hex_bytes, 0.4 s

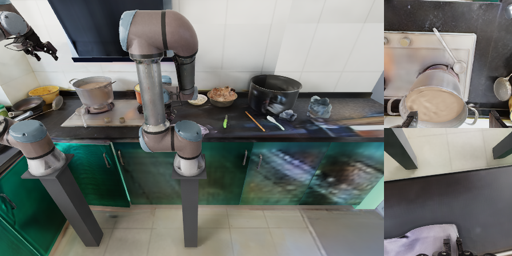R -178 652 1001, -8 100 0, -99 -8 15, 9. L -776 245 1031, 1 88 48, -100 1 -1, 88. Camera 676, 0 56 83, 100 0 0

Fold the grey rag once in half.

7E26CA3E163981C710FFB800800800800800800000
